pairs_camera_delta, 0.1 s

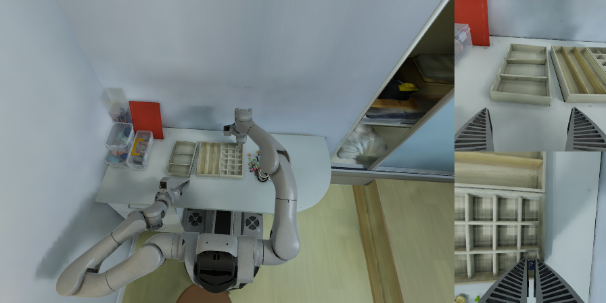R 72 -40 1435, -1 39 92, 5 -92 39, 9. L -270 161 1266, 8 -31 95, 100 2 -8, 119. Camera 1220, 1 -55 -84

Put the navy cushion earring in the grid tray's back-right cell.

R: position x=+1 y=+3 z=+3 rotation rx=+0.0 ry=+0.0 rz=+0.0 grip=-2
